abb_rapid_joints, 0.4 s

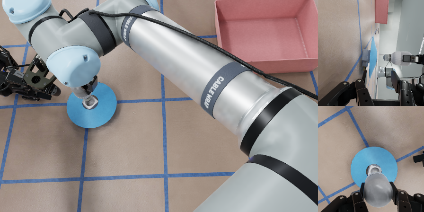R joints 129 -46 58 -103 -91 -114, 534 219 144, 1 1 -100, 46 89 1, 50. L joints -58 -142 -78 -130 46 83, 562 353 65, -21 -97 -12, -2 -12 99, 50. Camera 179 -15 798, 40 3 -91, -2 -100 -4
T_ROB_R: MoveAbsJ [128.5,-45.7,58.2,-103.3,-90.9,-114.1], vmax, fine, tool0;
T_ROB_R: g_MoveTo 49.6;
T_ROB_L: MoveAbsJ [-57.6,-141.7,-77.9,-130.1,45.6,83.1], vmax, fine, tool0;
T_ROB_L: g_MoveTo 50.3;

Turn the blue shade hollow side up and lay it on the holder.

T_ROB_R: MoveAbsJ [121.9,-59.1,70.3,-102.1,-90.8,-120.7], vmax, fine, tool0;
T_ROB_R: g_MoveTo 9.0;
T_ROB_L: MoveAbsJ [-55.6,-138.5,-84.0,-126.8,43.0,82.6], vmax, fine, tool0;
T_ROB_L: g_MoveTo 50.5;
